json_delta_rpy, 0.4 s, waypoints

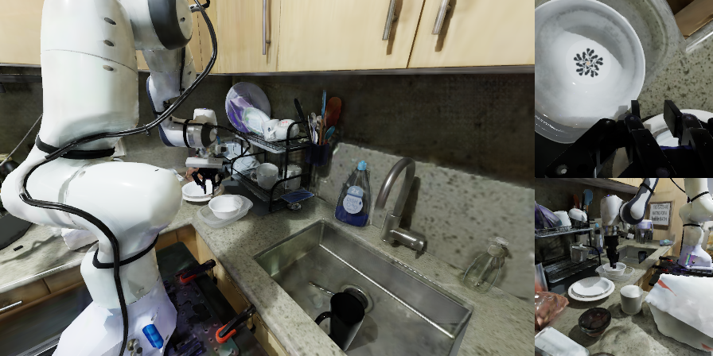R 377 373 258, -3 1 -100, -76 65 3, 27. Camera -14 -397 702, 63 66 -41, 73 -69 2

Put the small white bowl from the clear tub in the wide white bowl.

{"arm": {"position": {"x": -37.9, "y": -46.2, "z": -9.0}, "rotation": {"roll": -11.5, "pitch": -14.3, "yaw": 18.2}}}
